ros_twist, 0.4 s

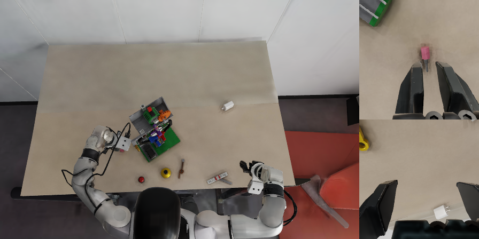R 250 -331 86, 43 13 -90, 8 98 18, 66. L 308 231 48, -4 -18 -98, -96 26 0, 15. Camera 26 -43 1092, 38 1 -92, 4 -100 1

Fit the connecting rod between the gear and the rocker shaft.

right_twist: {linear: {x: -0.041, y: -0.073, z: -0.042}, angular: {x: -0.18, y: 0.18, z: -0.02}}
right_gripper: {position: 0.065}
left_twist: {linear: {x: 0.000, y: 0.000, z: 0.000}, angular: {x: 0.00, y: 0.00, z: 0.00}}
left_gripper: {position: 0.016}
